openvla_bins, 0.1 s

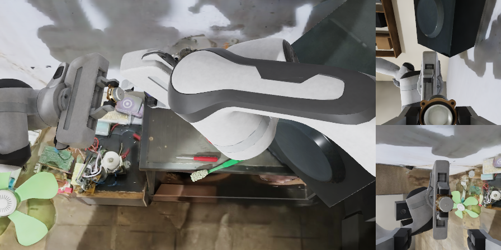R -83 -56 754, -82 12 56, 56 36 74, 56. L -150 -58 818, 87 -12 -48, 10 -91 40, 34. Camera 959, 0 -36 -93

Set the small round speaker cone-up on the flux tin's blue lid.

137 132 123 128 137 124 184 129 126 131 126 118 131 87
